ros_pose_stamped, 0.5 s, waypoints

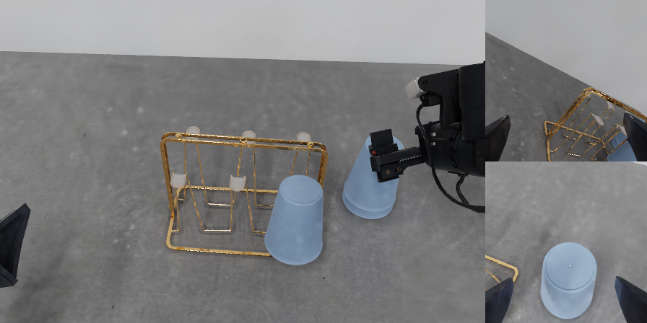R 411 -213 166, 71 27 -65, 35 -94 0, 78. L 219 249 213, 96 -28 -9, -19 -80 57, 88. Camera -50 -21 604, 69 4 -72, 5 -100 0
right_pose: {position: {x: 0.4106, y: -0.2127, z: 0.1665}, orientation: {x: -0.893, y: -0.163, z: -0.414, w: 0.073}}
right_gripper: {position: 0.0784}
left_pose: {position: {x: 0.2186, y: 0.2492, z: 0.2127}, orientation: {x: 0.727, y: 0.118, z: 0.609, w: 0.293}}
left_gripper: {position: 0.0878}

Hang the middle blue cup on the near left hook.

right_pose: {position: {x: 0.4503, y: -0.2060, z: 0.1193}, orientation: {x: -0.890, y: -0.166, z: -0.417, w: 0.076}}
right_gripper: {position: 0.0791}
